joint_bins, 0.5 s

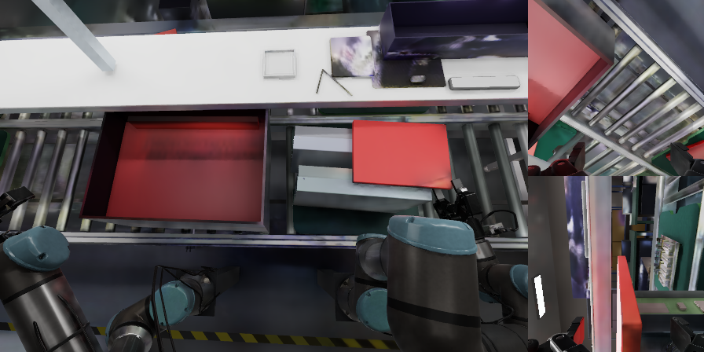R joints -8 -98 134 -35 -22 90, 356 -510 275, 97 24 0, 0 0 -100, 88. L joints 120 -121 107 -106 -84 -10, 249 629 461, 39 34 -86, -66 75 0, 88. Camera 156 -27 1037, 28 7 -96, 2 -100 -7

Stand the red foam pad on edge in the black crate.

127 128 128 128 127 128 255 128 128 128 128 128 128 255
